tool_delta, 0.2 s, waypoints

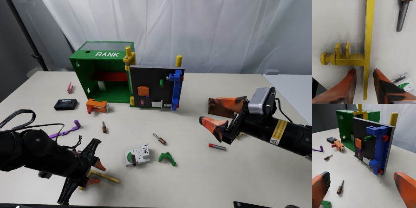R 163 290 271, -70 24 67, 69 3 72, 99. L -178 454 159, 33 94 12, 30 -22 93, 23. Camera 481, 0 70 72, 100 0 0

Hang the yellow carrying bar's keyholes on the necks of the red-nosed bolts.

R500500500500500500501 L504499503499502501499
